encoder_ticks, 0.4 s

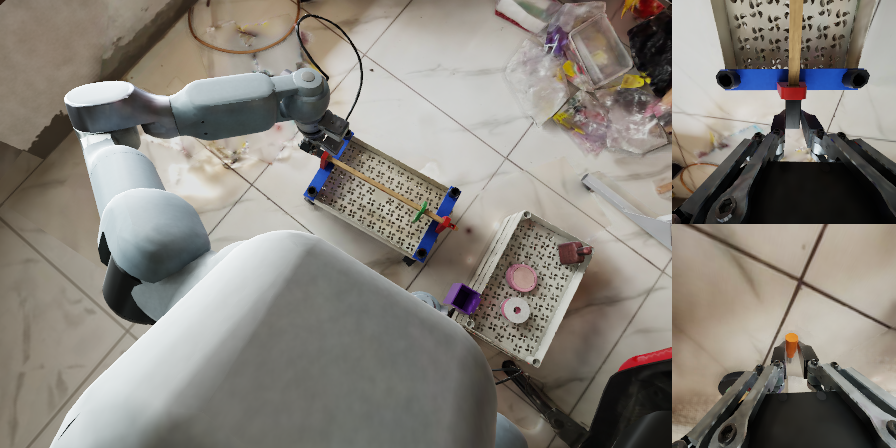R joints -80 55 -11 102 -80 -29 -69, 163 -237 16, 9 -22 -97, 94 33 1, 17. L joints 29 -34 30 -101 19 41 72, 374 256 184, 0 -2 -100, -100 -3 0, 20. Camera 91 18 1181, 14 8 -99, 52 -85 0
1141,2678,1919,3208,1141,1716,1261,17,2375,1658,2387,901,2266,2519,2866,20

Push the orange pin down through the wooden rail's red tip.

1123,2643,1940,3289,1163,1715,1224,0,2375,1658,2387,901,2266,2519,2866,0
